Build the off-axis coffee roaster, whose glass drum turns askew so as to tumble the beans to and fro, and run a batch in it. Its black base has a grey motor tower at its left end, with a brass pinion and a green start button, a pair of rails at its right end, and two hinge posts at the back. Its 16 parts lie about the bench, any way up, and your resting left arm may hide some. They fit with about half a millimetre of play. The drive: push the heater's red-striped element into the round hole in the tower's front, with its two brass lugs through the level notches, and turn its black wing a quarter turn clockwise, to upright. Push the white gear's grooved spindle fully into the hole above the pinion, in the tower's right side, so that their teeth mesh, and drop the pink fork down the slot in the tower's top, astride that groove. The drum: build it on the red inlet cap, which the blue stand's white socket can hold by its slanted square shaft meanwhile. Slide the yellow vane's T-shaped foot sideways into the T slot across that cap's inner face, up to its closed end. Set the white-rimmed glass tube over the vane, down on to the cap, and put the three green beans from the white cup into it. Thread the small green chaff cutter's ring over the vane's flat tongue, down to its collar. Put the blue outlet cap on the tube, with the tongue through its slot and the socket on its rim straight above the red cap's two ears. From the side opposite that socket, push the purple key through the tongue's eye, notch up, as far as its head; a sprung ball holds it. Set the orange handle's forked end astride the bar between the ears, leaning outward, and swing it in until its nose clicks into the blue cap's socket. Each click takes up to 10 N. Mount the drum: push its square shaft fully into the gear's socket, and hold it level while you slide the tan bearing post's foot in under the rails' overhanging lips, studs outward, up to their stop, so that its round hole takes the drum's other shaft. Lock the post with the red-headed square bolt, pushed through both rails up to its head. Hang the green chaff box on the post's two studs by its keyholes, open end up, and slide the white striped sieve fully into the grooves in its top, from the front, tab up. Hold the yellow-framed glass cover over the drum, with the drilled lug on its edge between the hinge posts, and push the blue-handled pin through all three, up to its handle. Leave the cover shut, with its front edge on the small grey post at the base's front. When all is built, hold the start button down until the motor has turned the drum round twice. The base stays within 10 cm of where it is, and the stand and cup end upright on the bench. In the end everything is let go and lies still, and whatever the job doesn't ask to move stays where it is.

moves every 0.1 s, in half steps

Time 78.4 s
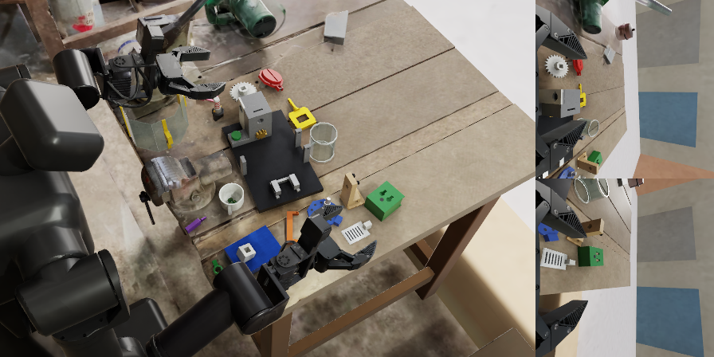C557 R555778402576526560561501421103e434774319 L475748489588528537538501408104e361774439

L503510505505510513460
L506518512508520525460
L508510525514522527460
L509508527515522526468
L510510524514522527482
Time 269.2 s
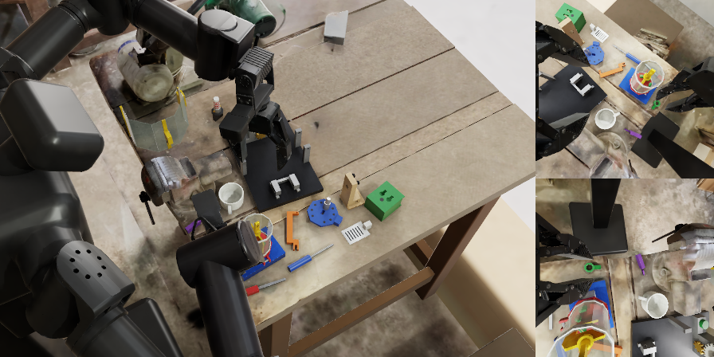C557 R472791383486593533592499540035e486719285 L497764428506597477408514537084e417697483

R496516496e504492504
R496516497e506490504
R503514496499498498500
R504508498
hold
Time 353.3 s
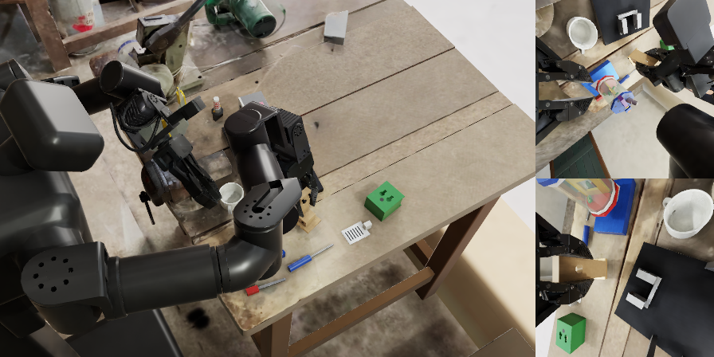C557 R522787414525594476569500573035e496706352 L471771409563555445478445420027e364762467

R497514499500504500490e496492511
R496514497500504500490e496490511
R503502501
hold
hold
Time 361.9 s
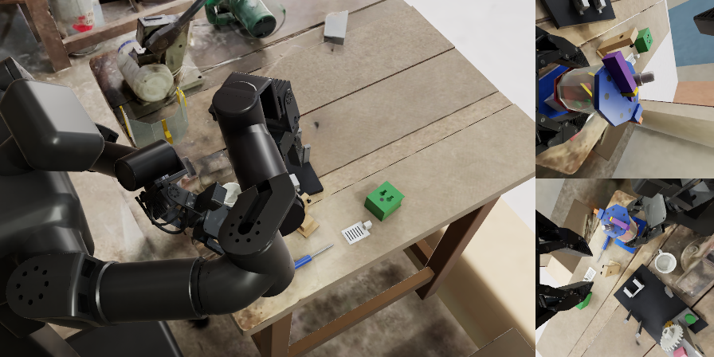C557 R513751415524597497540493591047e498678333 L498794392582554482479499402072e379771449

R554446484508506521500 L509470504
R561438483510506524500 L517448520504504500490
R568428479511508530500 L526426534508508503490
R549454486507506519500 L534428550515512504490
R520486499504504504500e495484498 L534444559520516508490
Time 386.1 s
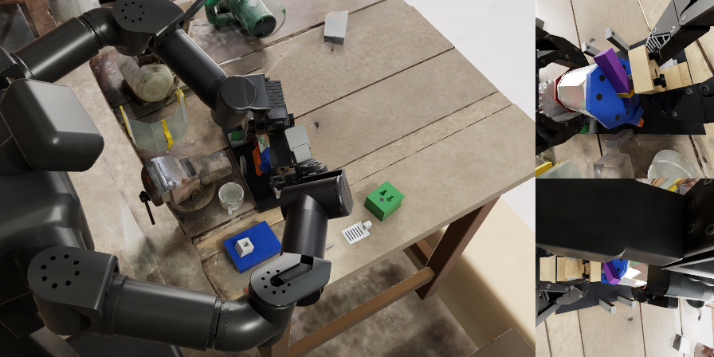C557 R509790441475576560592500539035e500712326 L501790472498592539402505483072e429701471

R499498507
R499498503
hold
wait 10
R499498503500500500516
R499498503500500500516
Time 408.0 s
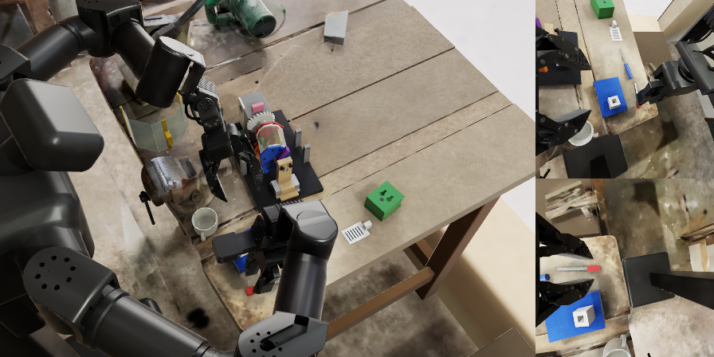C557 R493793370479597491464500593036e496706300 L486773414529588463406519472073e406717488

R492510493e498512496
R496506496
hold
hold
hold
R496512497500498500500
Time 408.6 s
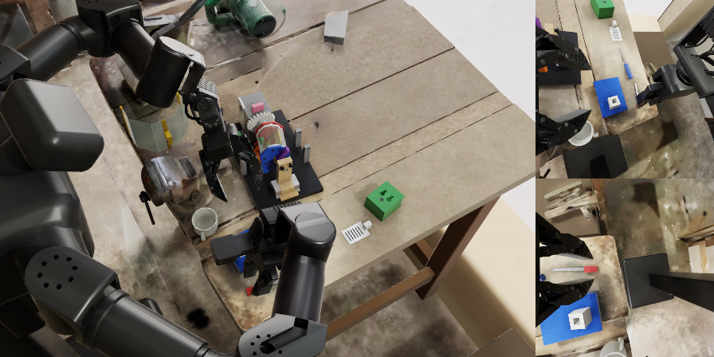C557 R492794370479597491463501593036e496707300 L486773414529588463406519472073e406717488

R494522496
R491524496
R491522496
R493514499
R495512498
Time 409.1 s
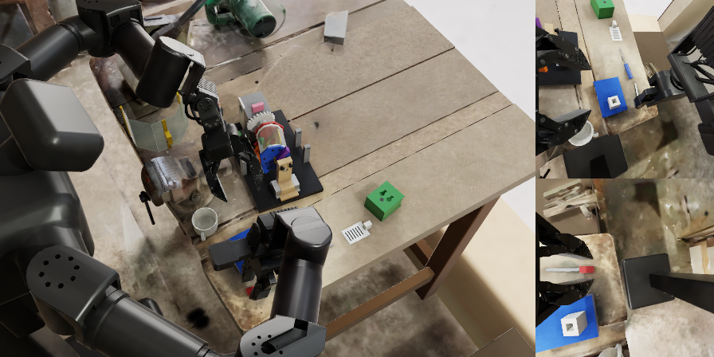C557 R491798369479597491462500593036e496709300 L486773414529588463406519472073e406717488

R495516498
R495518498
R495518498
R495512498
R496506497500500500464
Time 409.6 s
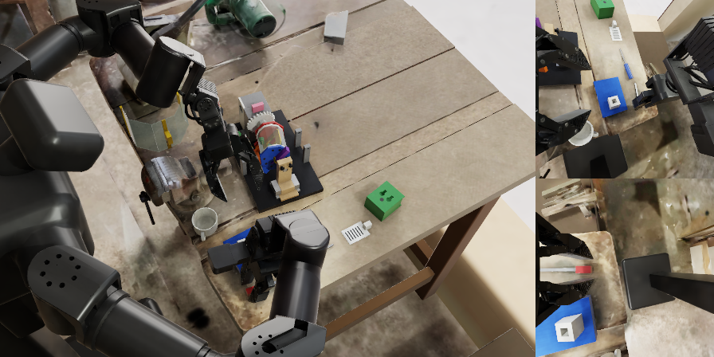C557 R490801369479597491462500593031e496710300 L486773414529588463406519472073e406717488

R497502499500500500464
R497502499500500500474
R497502499500500500487
R497502499500500500487
R497502499500500500487
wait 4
R499488498 L498492528491490505500
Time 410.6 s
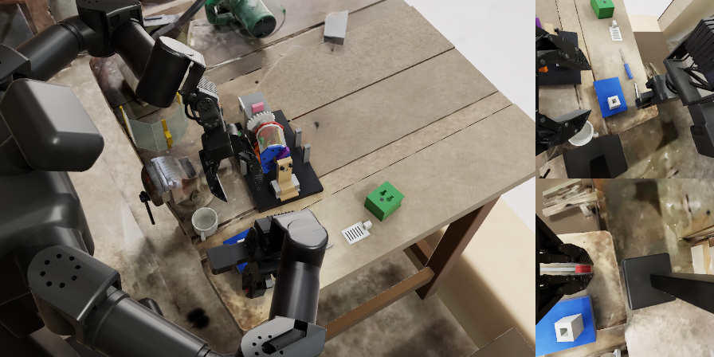C557 R490801369479597491462500593014e495710300 L486773414529588463406519472073e406717488

R499474498 L499484556484482508500
R503476501 L501490555488482506500
R503462514 L498490555488482506500
R500446522 L497486560485480510500
R504456521503498496490 L501490555488484508500
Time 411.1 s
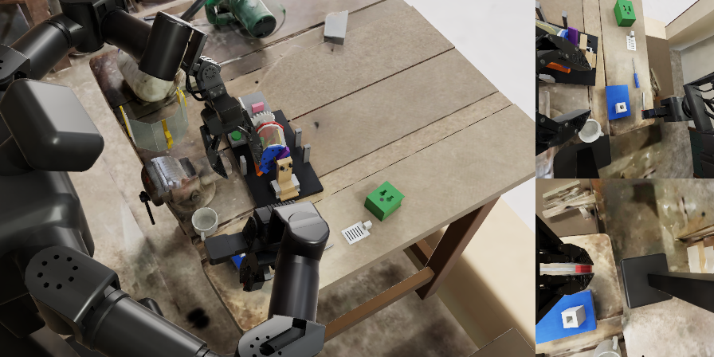C557 R489793370478597491462501593014e496707300 L486768428529585456411508456073e396717493

R497468538501498493490 L501490547489486505500
R490470556501498493490 L498490548488484506500
R485466568502496495490 L499488556488482508500
R488476569502498495490 L498488555487482509500
R486484574502498495490 L498486555486482507500
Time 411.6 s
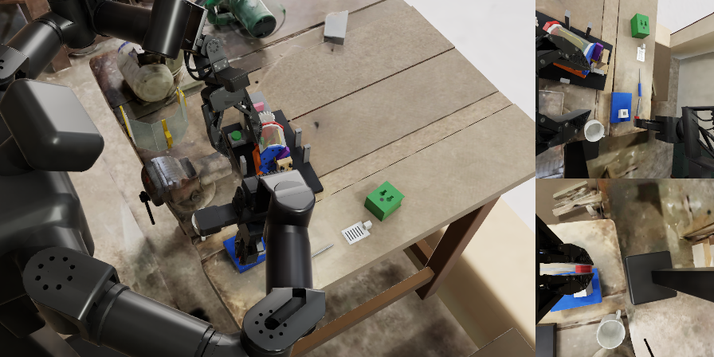C557 R486787384483598490462502592014e499705310 L486765440530582451417497444073e391716495

R487488572502498495490 L499488556486482507500
R487492572 L498488555487482509500
R486494574 L499488556487482509500
R485496573503500496490 L498488555488482508500
R486504570 L499494534493490504500
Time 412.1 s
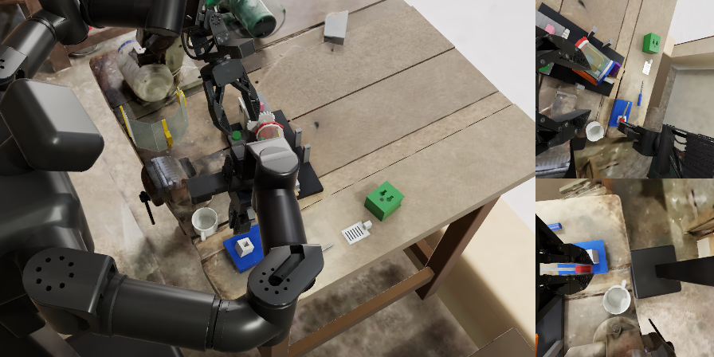C557 R482786400486599491461503592014e501706324 L486761452532578447426485434073e386715497

R484514571 L499498512
R485516568503500501490
R488522560
R492526551
R491526540
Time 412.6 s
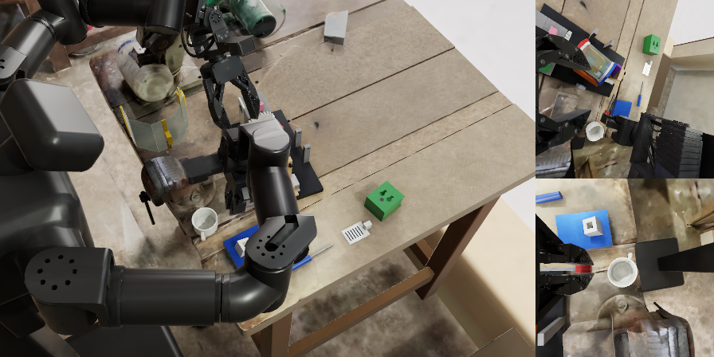C557 R479792417486599493461501592014e499709340 L486761453532578446427484434073e386715497

R493522530501500502490
R497516520
R505510515
R510506515
R512504514
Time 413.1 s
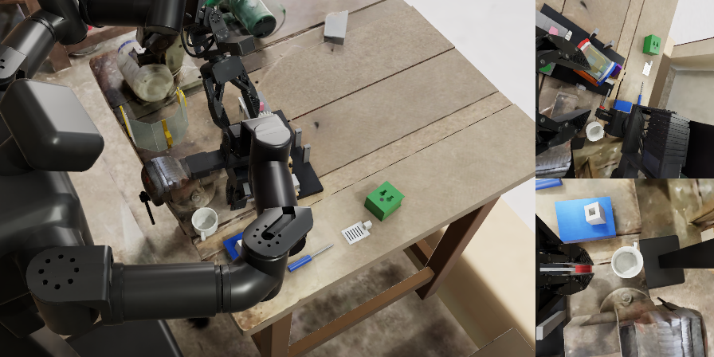C557 R480795421485599493461500592014e498712345 L486761453532578446427484434073e386715497

R510504511
R510504511
R510504511
R510502511
R505500506
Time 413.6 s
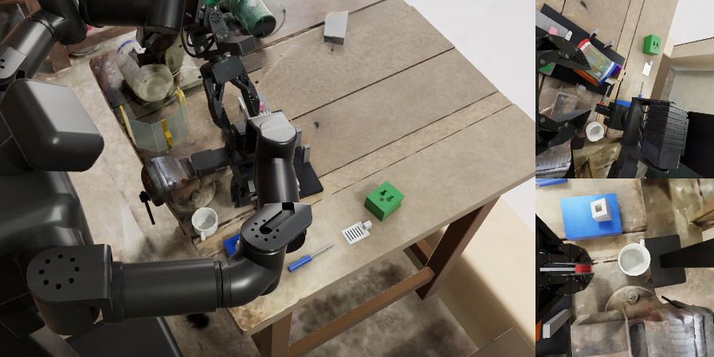C557 R482796423485599493462500592014e497712347 L486761453532578446427484434073e386715497

hold
hold
hold
R502500504
R503500505
R504500504
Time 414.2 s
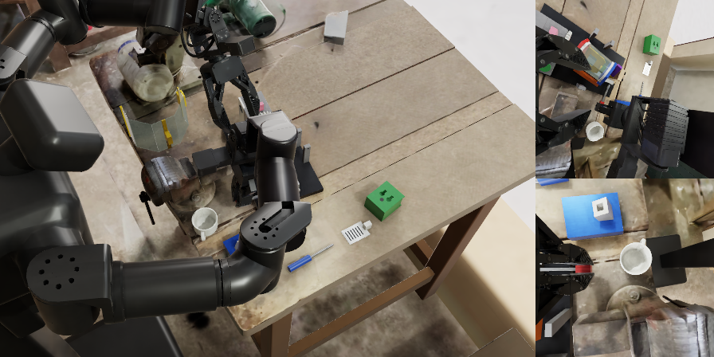C557 R482796424485599493461500592014e497712348 L486761453532578446427484434073e386715497

R504500504
R504498503
R503498501
hold
R504500503
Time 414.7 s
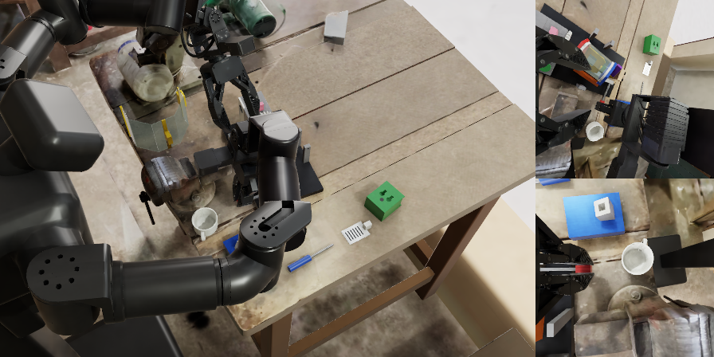C557 R483796424485599493461500592014e496712349 L486761453532578446427484434073e386715497

R504500503
R502498504
hold
R501496502
R504498503
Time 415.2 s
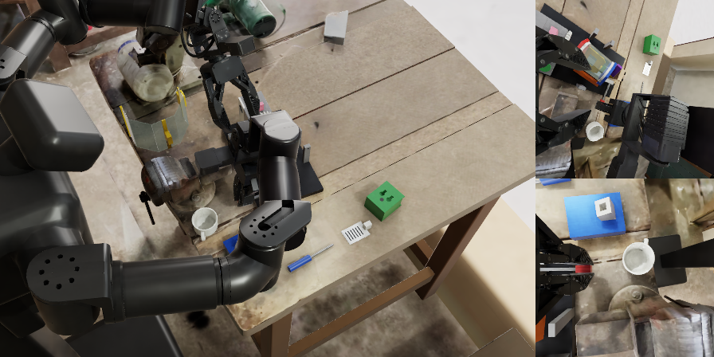C557 R484796425485599493461501592014e496712349 L486761453532578446427484434073e386715497

R505498502
R504498503
hold
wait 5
R504498504
R510498506
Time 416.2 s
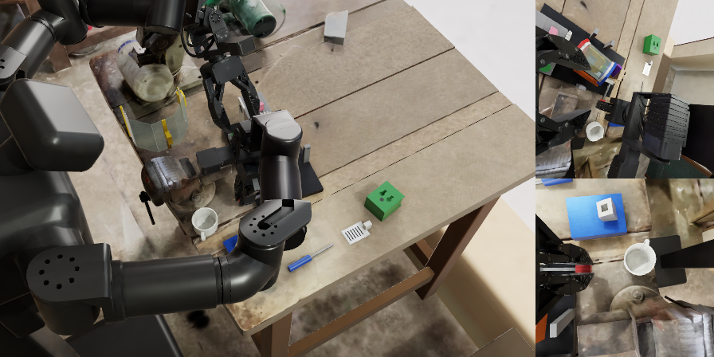C557 R485796425485599493461501592014e496712350 L486761453532578446427484434073e386715497

R513498507500502500490
R510498506
R506498504
R503498501
R503500501
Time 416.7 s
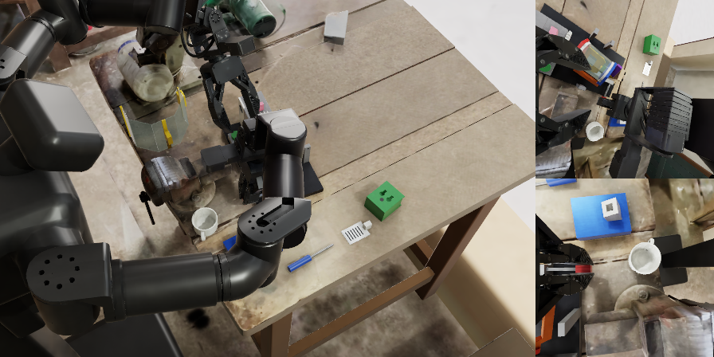C557 R487796426485599493462501593014e496712351 L486761454532578446427484434073e386715497

hold
R501500502
R501500502
R501498502
hold
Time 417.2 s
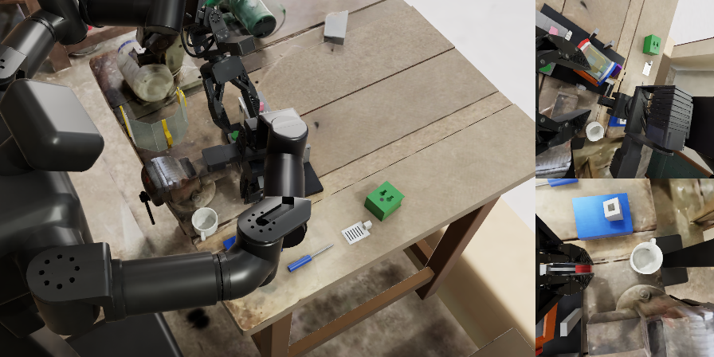C557 R487796426485599493462501593014e496712351 L486761454532578446427484434073e386715497

R500498500
R503500501
hold
hold
hold
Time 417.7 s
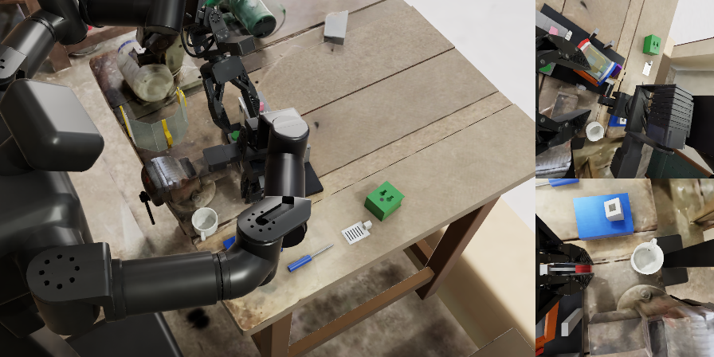C557 R488796426485599493462501593014e495712352 L486761454532578446427484434073e386715497

hold
R504500503
R509500504
R515500508
R521500510
R521500510
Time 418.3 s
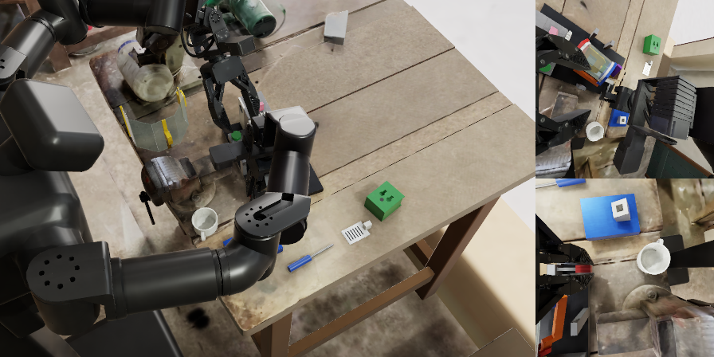C557 R491796428485599493462501592014e495712354 L486761454532578446427484434073e386715497

R517500507
R512500505
R509500504
R510500506
R506500504
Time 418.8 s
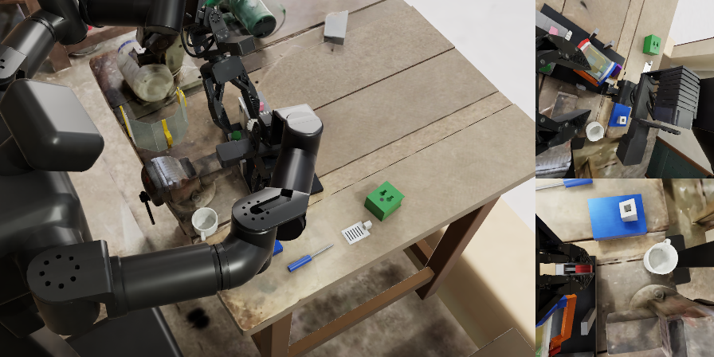C557 R495796429485599493462501592014e493713357 L486761454532578446427484434073e386715497

R503498501
R500500500
R501500502
hold
R501500502
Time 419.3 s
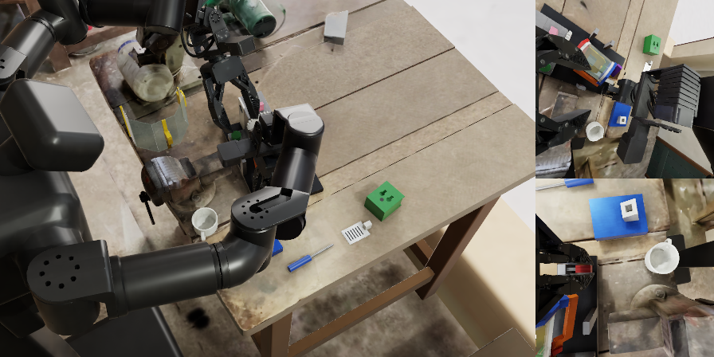C557 R495796429485599493462501593014e493713357 L486761454532578446427484434073e386715497

R501498502
hold
R503500501
R504500503
hold
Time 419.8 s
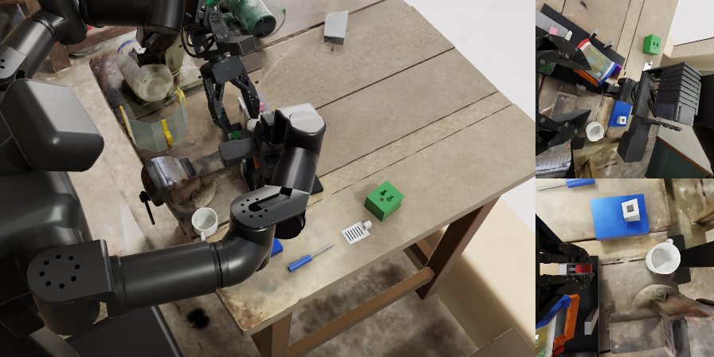C557 R496796430485599493462501593014e493713358 L486761454532578446427484434073e386715497

hold
hold
hold
R503500501
R506500504
R512500505499500503490
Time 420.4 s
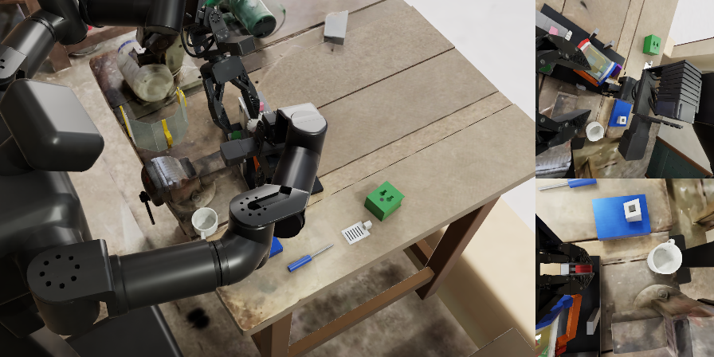C557 R497796430485599493462501592014e492713359 L486761454532578446427484434073e386715497

R513500507
R509500504
R506500504
R506500504
R504500504
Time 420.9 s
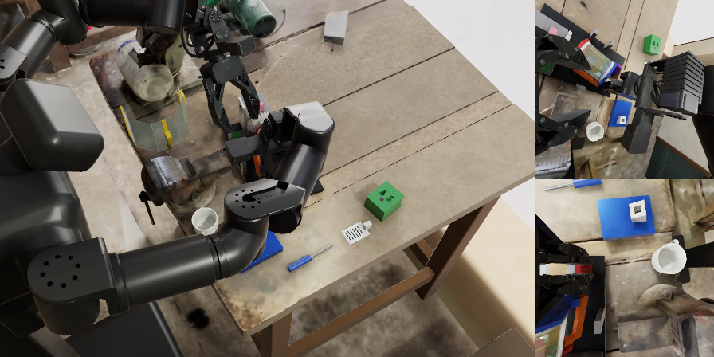C557 R499796431484598492462501592014e490714363 L486761454532578446427484434073e386715497

hold
hold
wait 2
R501500502500500500514
R501500502500500500509
R500500500500500500507
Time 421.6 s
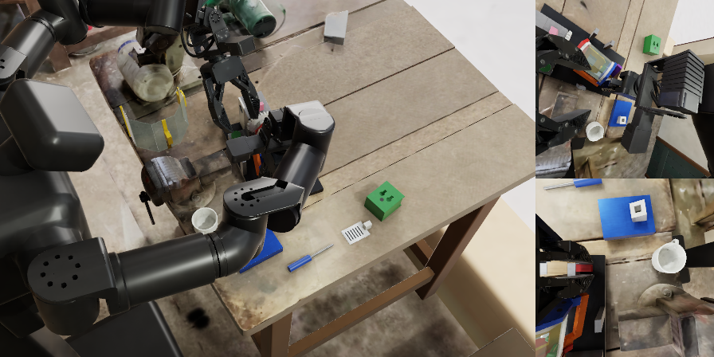C557 R499796431484598492462501592021e489714364 L486761454532578446427484434073e386715497

hold
hold
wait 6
R504484500 L484502504508514498460
R505468502 L469504509515528495460
R509444504 L463502512517532494462
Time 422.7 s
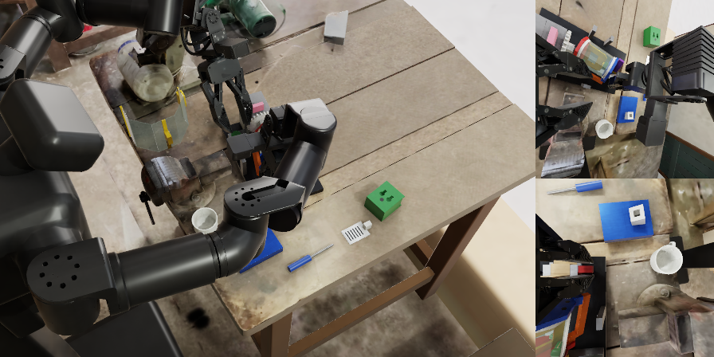C557 R499792431483598492462501592022e490712363 L481762454527581447419490443040e383714498

R510428506 L464500514518530495481
R510444506 L478500509512520496491
R511446504505506497500 L483498506509518495500
R512436501505512497500 L477500507512520496500
R513420500507512496500 L475500508513522495500
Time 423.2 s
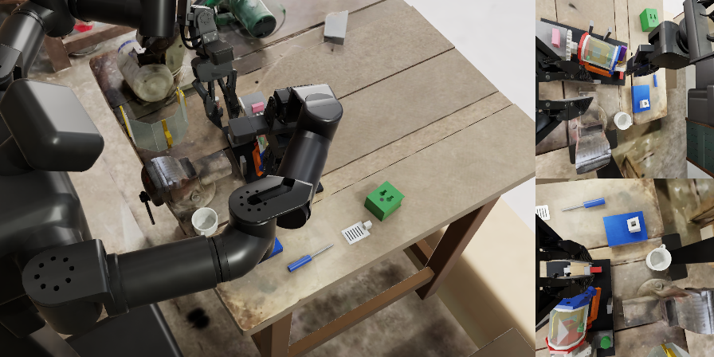C557 R502777431484599495467499594022e494705357 L475762457519585452408498460026e379711499

R508448503505506497500 L487498505507514496500
R513452500509514495500 L483500506510516497500
R519440497513526495500e521450440 L473500509515526495500
R521444496512520496500e515450450 L477500507512522496500
R523444493510520493500 L475500508512522496500
